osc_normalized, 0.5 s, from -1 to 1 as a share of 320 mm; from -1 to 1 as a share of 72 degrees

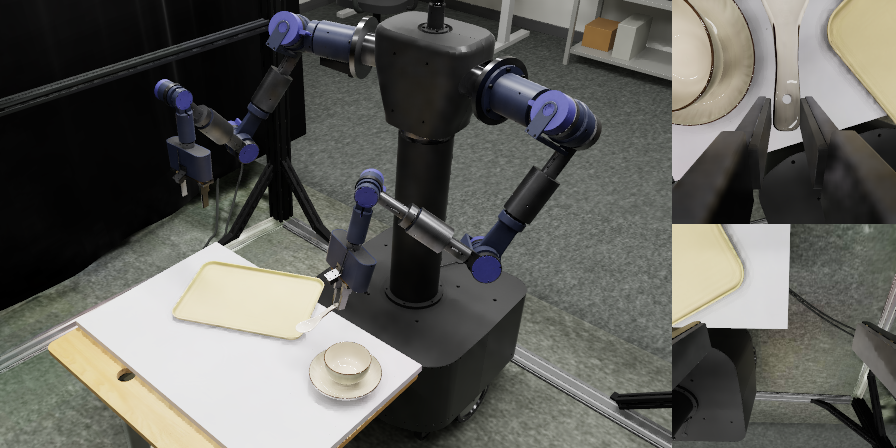R 423 -474 199, 2 1 -100, 0 -100 -1, 90. L 442 109 141, 20 -10 -98, -31 -95 3, 18. Camera 1499 1040 1343, -62 -55 -56, -67 75 0

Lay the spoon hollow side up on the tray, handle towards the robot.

[0.000, 0.000, 0.000, 0.000, 0.000, 0.000, -0.99, -0.095, -0.294, -0.063, 0.016, -0.036, 0.187, 1.00]
